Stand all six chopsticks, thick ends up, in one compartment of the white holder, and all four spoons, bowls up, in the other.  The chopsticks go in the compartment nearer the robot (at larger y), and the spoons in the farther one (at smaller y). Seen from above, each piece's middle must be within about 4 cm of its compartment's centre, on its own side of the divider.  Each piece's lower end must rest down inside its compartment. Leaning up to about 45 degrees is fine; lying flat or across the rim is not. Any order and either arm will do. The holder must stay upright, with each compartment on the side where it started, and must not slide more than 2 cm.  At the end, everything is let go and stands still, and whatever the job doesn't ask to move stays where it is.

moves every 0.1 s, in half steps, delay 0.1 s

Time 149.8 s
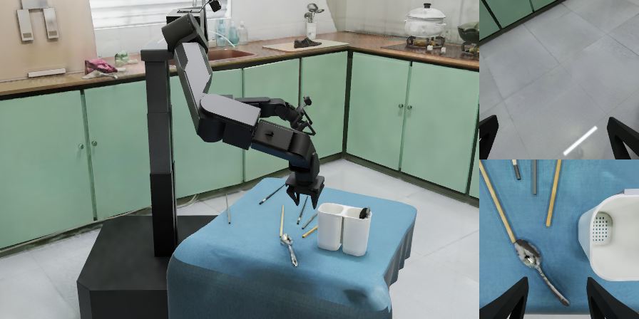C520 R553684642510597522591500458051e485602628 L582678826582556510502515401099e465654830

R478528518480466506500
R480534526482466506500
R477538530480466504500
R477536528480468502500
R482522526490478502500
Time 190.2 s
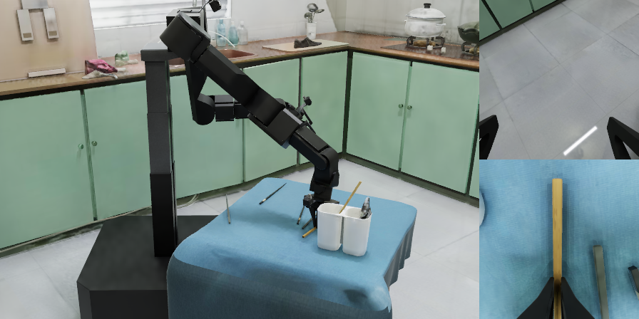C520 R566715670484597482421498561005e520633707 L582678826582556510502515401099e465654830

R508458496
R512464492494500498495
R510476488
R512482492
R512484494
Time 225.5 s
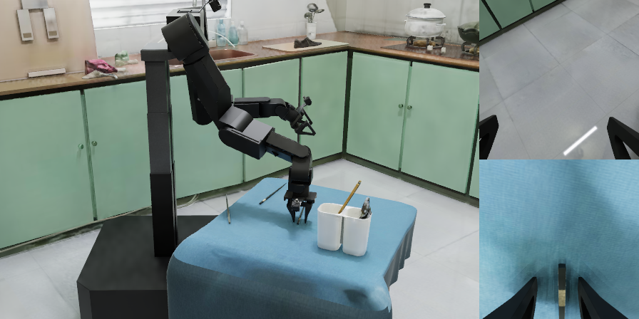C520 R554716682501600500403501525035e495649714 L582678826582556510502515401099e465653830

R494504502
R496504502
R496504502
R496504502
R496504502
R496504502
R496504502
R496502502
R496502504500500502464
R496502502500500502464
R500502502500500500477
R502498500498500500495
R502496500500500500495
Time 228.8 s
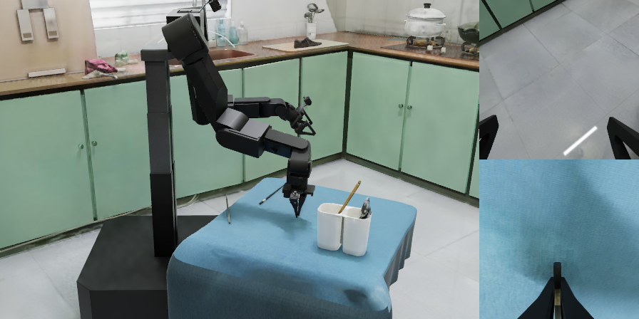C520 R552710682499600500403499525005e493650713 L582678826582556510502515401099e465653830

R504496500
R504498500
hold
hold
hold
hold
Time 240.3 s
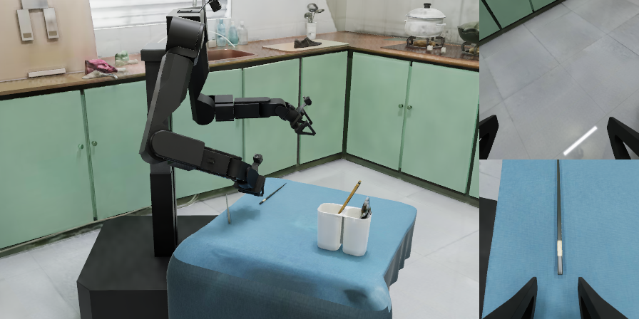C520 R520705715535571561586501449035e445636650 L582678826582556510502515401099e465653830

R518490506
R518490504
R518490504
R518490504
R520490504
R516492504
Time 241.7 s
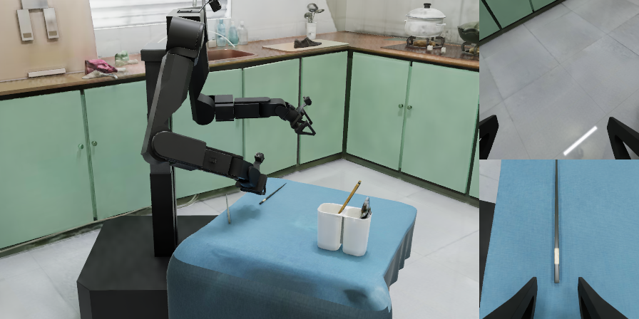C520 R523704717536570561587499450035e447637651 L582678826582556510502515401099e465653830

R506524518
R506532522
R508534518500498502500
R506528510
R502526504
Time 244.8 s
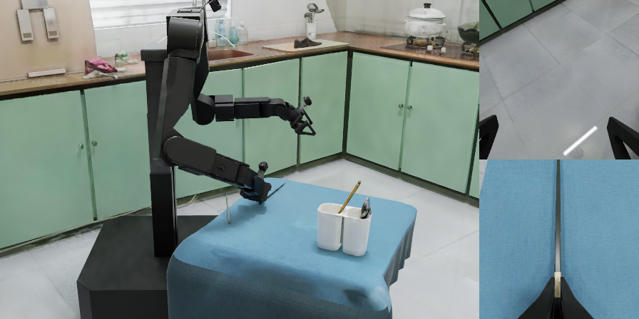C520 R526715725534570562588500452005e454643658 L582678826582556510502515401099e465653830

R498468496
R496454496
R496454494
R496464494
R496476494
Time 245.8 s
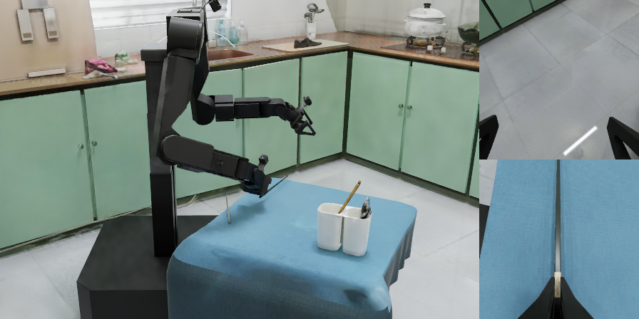C520 R526709724535570562587500451005e452642656 L582678826582556510502515401099e465653830

R500494498
R500496500
hold
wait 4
R506494494498496502495
R510490488496490502495
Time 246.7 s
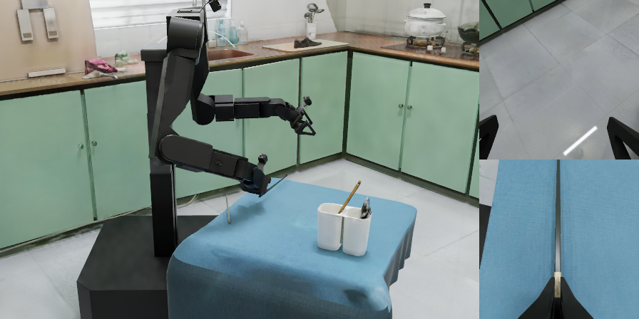C520 R525708724534570562588501452005e452641655 L582678826582556510502515401099e465653830

R532478473490482500495
R553466463486474502495
R571456455484468498495
R565460451480466500495
R557466451478466504495
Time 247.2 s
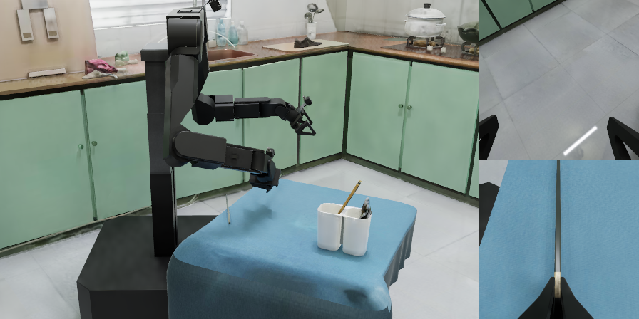C520 R531700717518577561596499472005e464636649 L582678826582556510502515401099e465653830

R559468451480466502495
R563466455480468500495
R561466453478468500495
R559464457478468498495
R561464455476468496495
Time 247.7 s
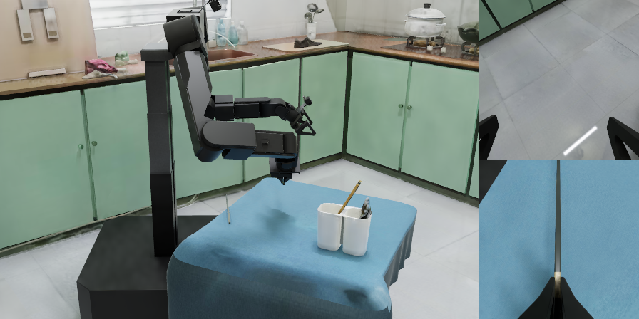C520 R543689707499586550600498505005e486626644 L582678826582556510502515401099e465653830

R557462457478468496495e590432492
R557462461478470496495e590422492
R553460451472468494495
R553460457476468492495
R549456467478466490495
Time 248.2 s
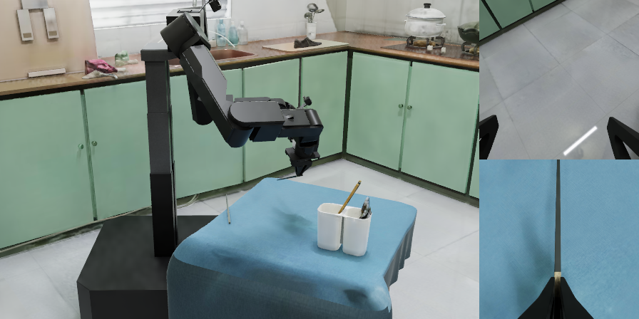C520 R553680698491594534595497532005e504612643 L582678826582556510502515401099e465653830

R547450467478466488495e568398497
R545446467478464486495e562388495
R541446459476462486495
R535448465478464484495
R531448469480464484495
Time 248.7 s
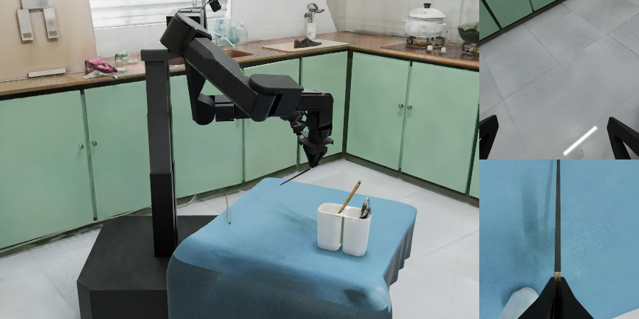C520 R564668689494599514579496561005e518589642 L582678826582556510502515401099e465653830

R529446466482464482495
R529442460480466480495
R523442456482466480495e498416486
R523442456484466478495e490420484
R521436446482468476495
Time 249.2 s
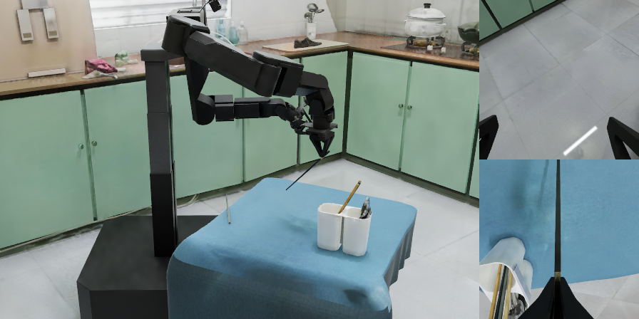C520 R571656681509600500556495583005e520571640 L582678826582556510502515401099e465653830

R515438446486470478495
R513438440488470476495
R513436434488470474495
R509434422490474474495
R507432418492476472495
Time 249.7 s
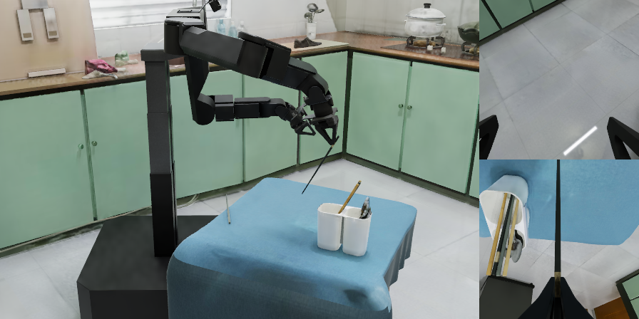C520 R576641667532595497528494596005e508558631 L582678826582556510502515401099e465653830

R510434412492480472495
R508438414494484474495
R509450426494490480495
R511456430496496484495
R513468440496498486495
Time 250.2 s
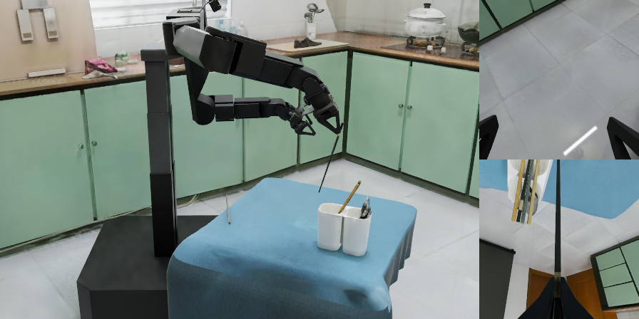C520 R577627651552585502508493599005e489553622 L582678826582556510502515401099e465653830

R513476440496502488495
R511496454496504490495
R511512462496504492495
R502546478
R496576478496504504495
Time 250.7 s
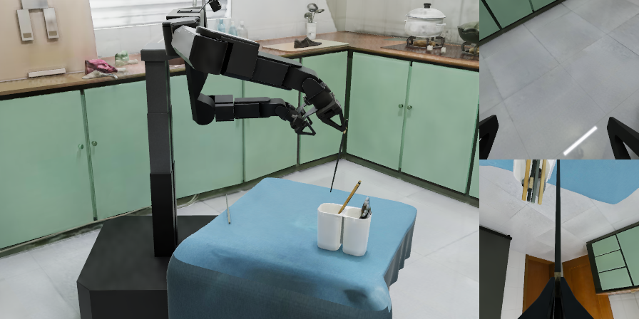C520 R580624644561579503505492600005e484554620 L582678826582556510502515401099e465653830

R492566484496502508495
R500560494
R506562494
R498570492e528528506
R496568490496502506495e524528506
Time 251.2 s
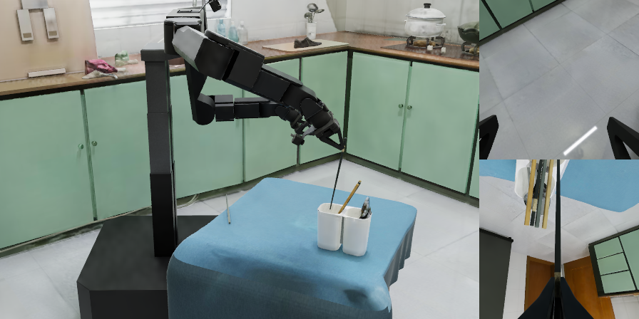C520 R579637643561579503506492600005e489557621 L582678826582556510502515401099e465653830

R506548488
R512538494
R510526494
R506526492
R506526490
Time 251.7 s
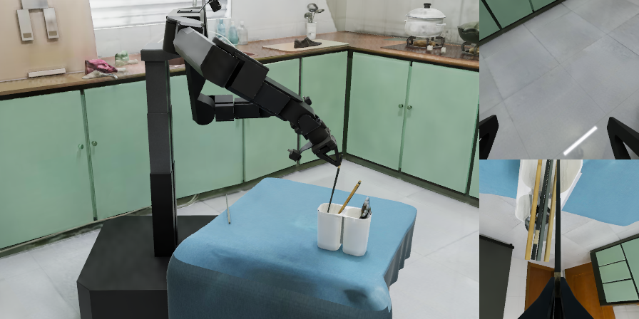C520 R577650642559581502506493600005e493562622 L582678826582556510502515401099e465653830

R504528494
R504524496
R506518494
R504518492
R504520492
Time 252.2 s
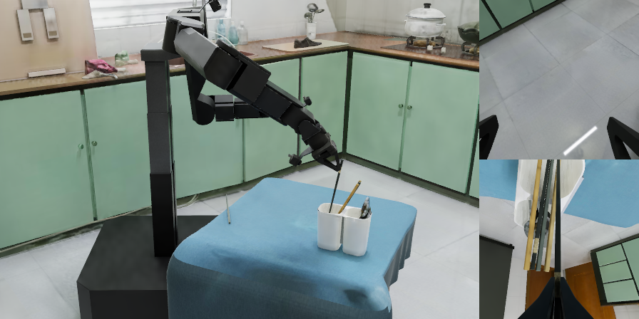C520 R577654643559581502507493600005e495563623 L582678826582556510502515401099e465653830

R504522494
R504518494
R502514494
R502510492498500500533
R502510492498500502532
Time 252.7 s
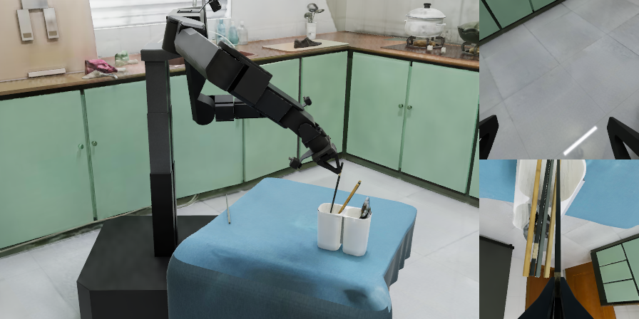C520 R578656643559580502506493600008e496564624 L582678826582556510502515401099e465653830

R502510490498502502525
R502508490498502502506
R500508496
R500504498
hold
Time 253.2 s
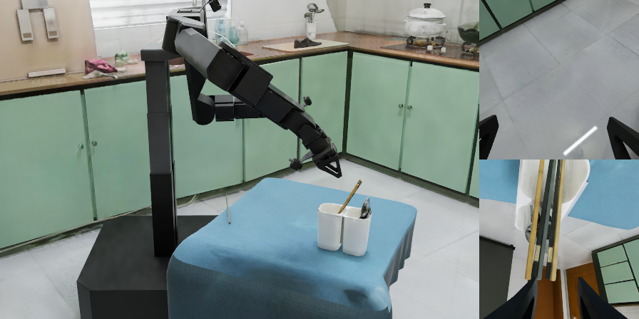C520 R578657642559581501507493600035e497565624 L582678826582556510502515401099e465653830

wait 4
R496494500
R492488502
R480472504
R470460503
R462454511502504500500
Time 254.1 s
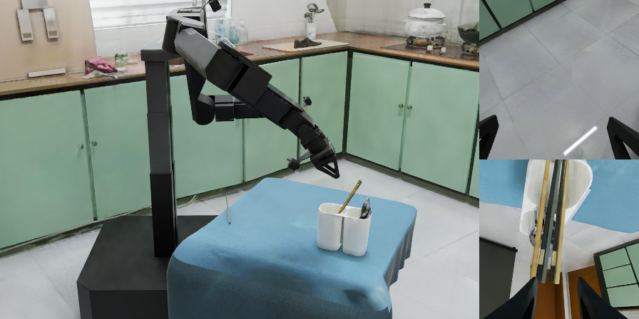C520 R575656641557582500508494599035e495564623 L582678826582556510502515401099e465653830

R456460521504508502500
R451482543506512508500
R447498547508518514500
R451512555510518516500
R449524555508518518500
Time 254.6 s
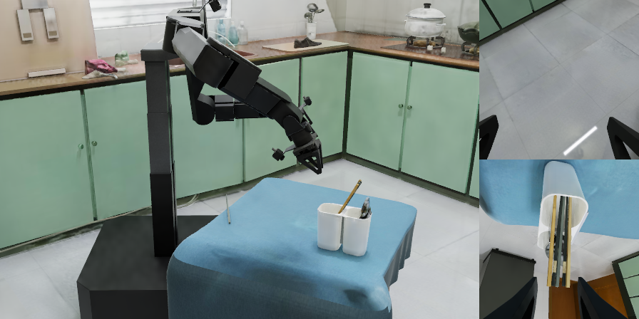C520 R562655642547588491526496597035e489562621 L582678826582556510502515401099e465653830

R471516549506508510500
R469518551510508512500
R457522543510520516500
R471518537508510510500
R471518545510510510500
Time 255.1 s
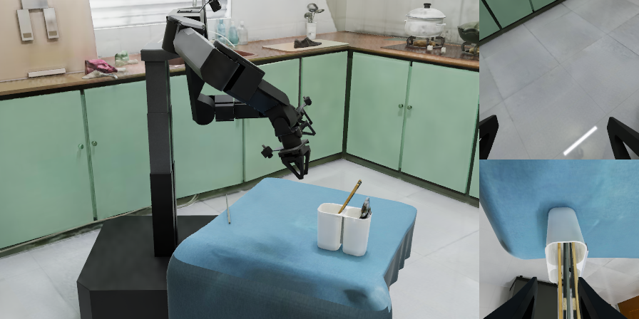C520 R552662648533594488543497590035e493564622 L582678826582556510502515401099e465653830

R461522539510522514500
R469520539510510510500e504524502
R471518539510510510500e500526502
R461522539512522512500
R473518536510512508500
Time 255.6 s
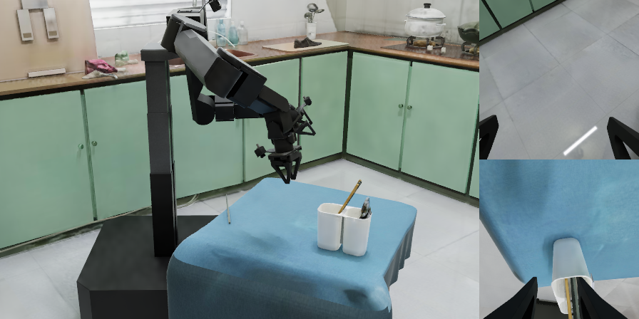C520 R541669656518598490558497581035e495570623 L582678826582556510502515401099e465653830

R473518532512512508500
R467522531514522510500
R470520523510516510500
R474522520508516508500
R471524527512526510500
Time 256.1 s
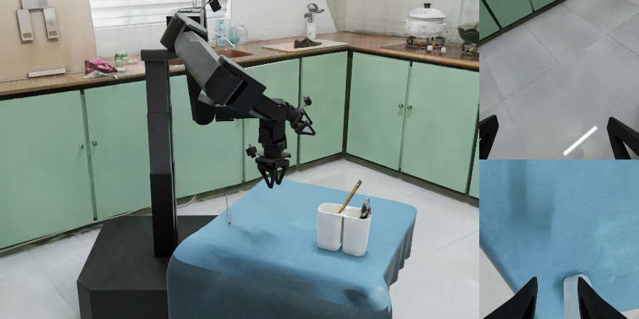C520 R531676664506600499570497571035e496575624 L582678826582556510502515401099e465653830

R474522520510516508500
R476524518510516506500
R470526523514524508500
R470524515510516508500
R470524513510518508500
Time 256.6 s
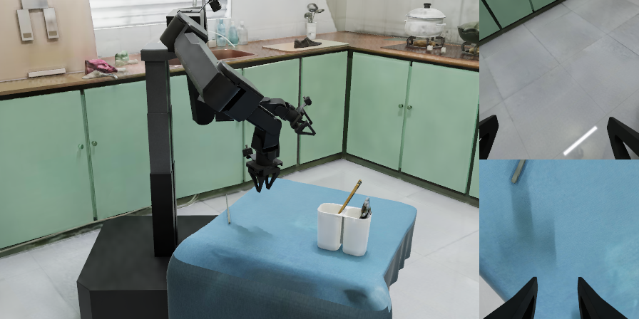C520 R522682670497600509582497558035e495579624 L582678826582556510502515401099e465653830

R469526527516526508500
R470524515510516506500
R470524515510516506500
R468528525518524506500
R466524515512518506500
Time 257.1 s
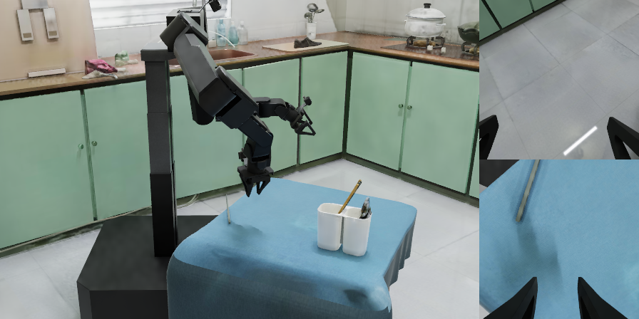C520 R514688675493598521590497543035e493583624 L582678826582556510502515401099e465653830

R466526513510518506500
R466528525518526506500
R464524513512516506500
R468522509508514504500
R478520518512518502500
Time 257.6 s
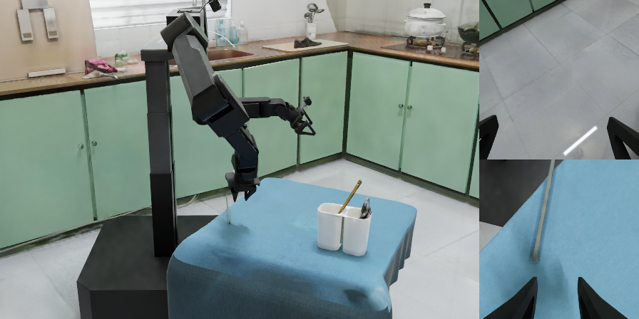C520 R504696681491593535596499526035e490588624 L582678826582556510502515401099e465653830

R464524515512516506500
R480516510508510502500e484518500
R486512508506508502500e484514500
R494508510506510500500
R498508510506510498500
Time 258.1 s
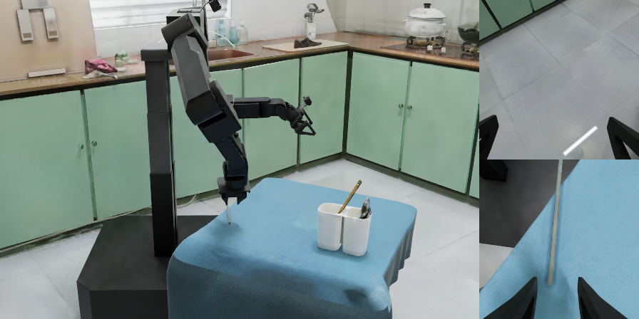C520 R497701684493590544599500514035e487592624 L582678826582556510502515401099e465653830

R498506510506508498500
R496506506504506500500
R502502504504504500500
R502504506504506498500
R500506506504508498500
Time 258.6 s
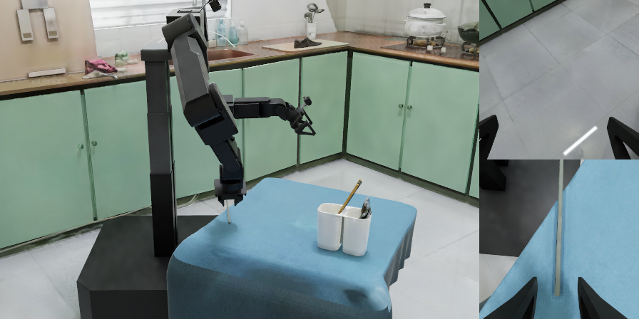C520 R495703686496588548600500509035e486594625 L582678826582556510502515401099e465653830

R494504506504506500500
R502500504
R508498502
R510498502
R508498500
R510498500
R508498500
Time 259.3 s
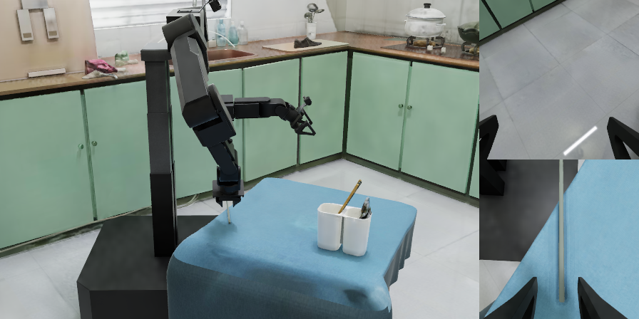C520 R493703687497587550600500506035e485595625 L582678826582556510502515401099e465653830

R504498500
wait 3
R500504502
R500510504
R500522510
R500532514
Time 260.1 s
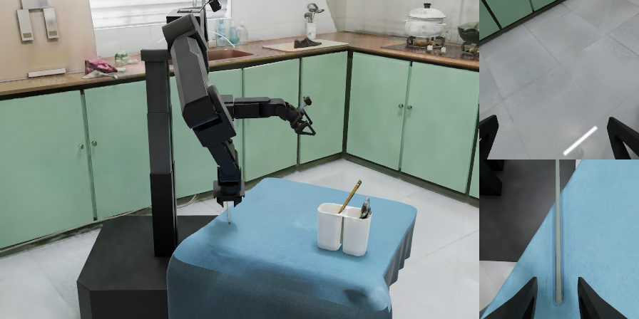C520 R494704687498587550600499506035e485596625 L582678826582556510502515401099e465653830

R498536512502498502500
R496534506
R498532498
R494522498
R494518498
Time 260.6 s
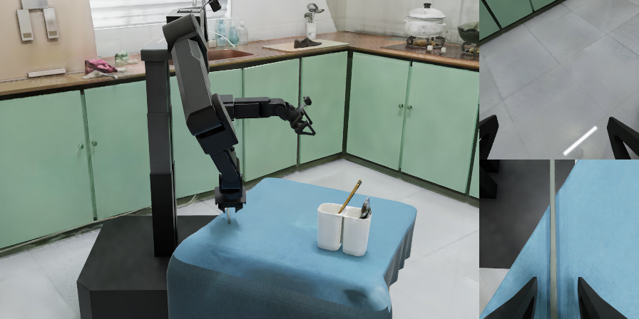C520 R495711691498586551600500505035e487603628 L582678826582556510502515401099e465653830

R494516498
R494520500
R496518500
R494516500
R494514498
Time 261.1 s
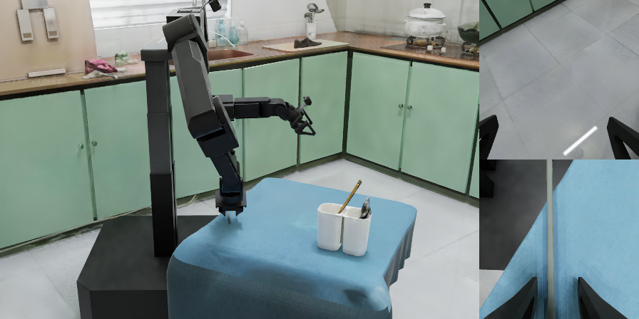C520 R496714691498586551600499505035e487605630 L582678826582556510502515401099e465653830

R492512496
R492510498
R492506498
R490504498
R490504498
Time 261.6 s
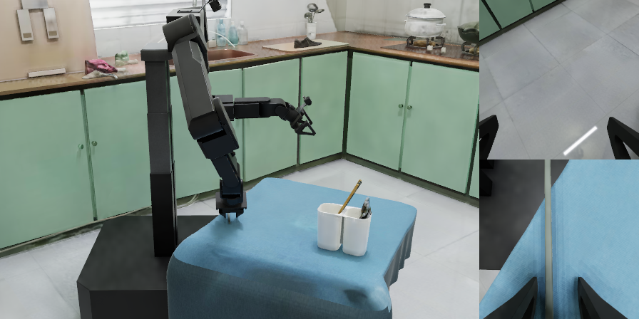C520 R496716691498586551600499505035e488606630 L582678826582556510502515401099e465653830

R490504498
R492504500
R492504500
R492504500
R492504500
R492502500
R492502500
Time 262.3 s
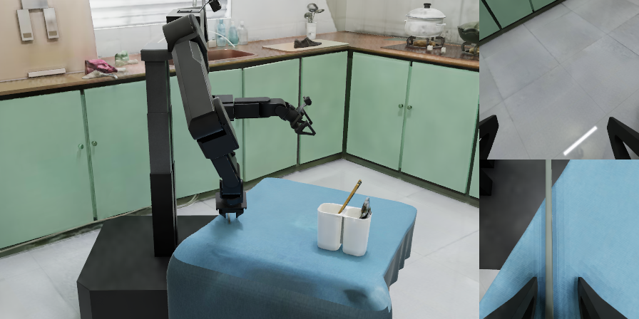C520 R496716691498586551600499505035e488606630 L582678826582556510502515401099e465653830

R492502500
R492502500
R492502500
R492502500500498500464
R492502500498498502464
R504502500498498498478
R500500500500500500495 B500500500
R500500500500500500495
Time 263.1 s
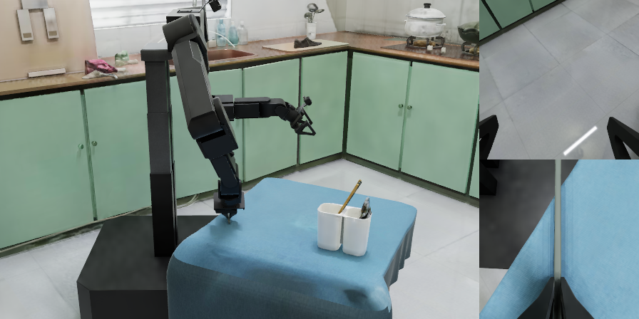C520 R494716690497586551600500506005e487605630 L582678826582556510502515401099e465653830

R500500500500500500495
hold
R502492500
R502486500
R514464496494498498495
R524446488490496498495
R554420481486494494495
R580410477480490492495
R594404478478486490495
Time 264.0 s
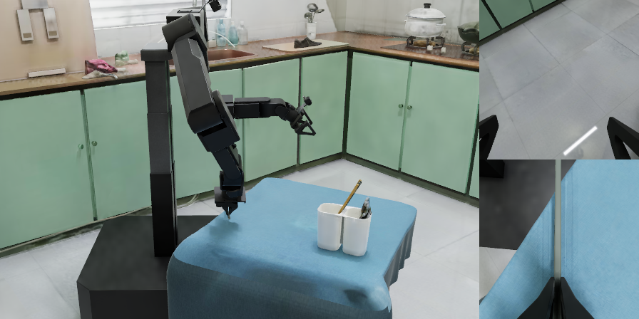C520 R495708684492592539599504511005e488599627 L582678826582556510502515401099e465653830

R604404474474484488495
R609402470472484486495
R607402468472482484495
R603404468472482484495
R603406468472482484495
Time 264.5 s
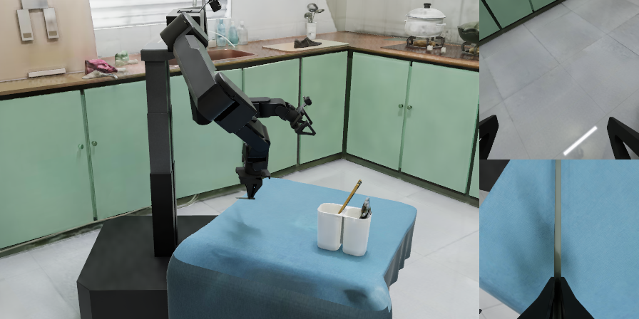C520 R514689673492599508596506526005e493586625 L582678826582556510502515401099e465653830

R601406468472482482495
R601406470474482482495e512472500
R598408474474482482495e514476502
R600410474474482480495
R601408470474480478495
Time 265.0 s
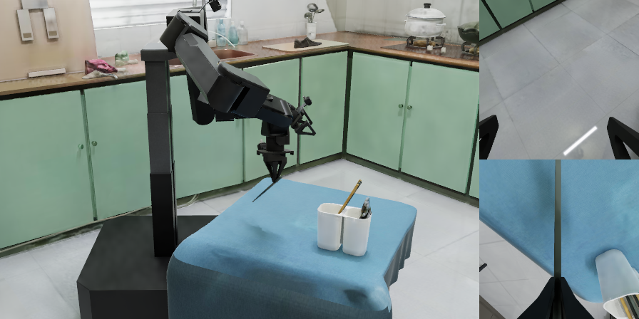C520 R533670661502597478591507541005e497579625 L582678826582556510502515401099e465653830

R601408462472482478495
R599410458470484475495
R601410462472484476495
R593410462474482476495
R595408460474484474495
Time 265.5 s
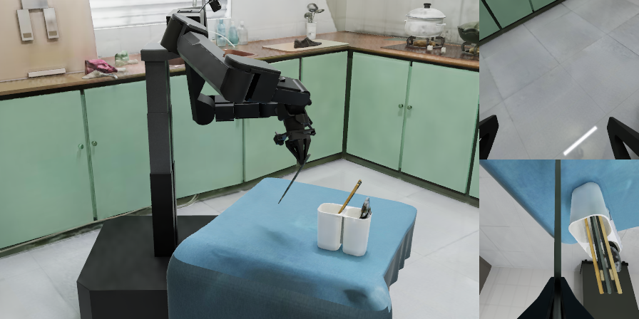C520 R554651650523586454583508556005e502572627 L582678826582556510502515401099e465653830

R583412465478484476495e516448506
R579418471480484478495e518442510
R558430473480486484495
R542450483486490488495
R534460489490490490495
